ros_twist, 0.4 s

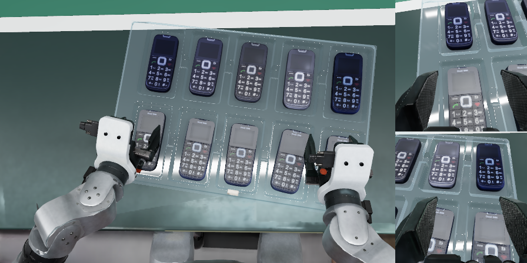R 233 -175 95, 85 -3 -53, -3 -100 0, 60. L 256 148 99, 77 -18 -62, -22 -98 1, 60. Camera 157 -12 703, 14 10 -99, 3 -100 -9

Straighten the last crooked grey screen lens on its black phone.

finished: true
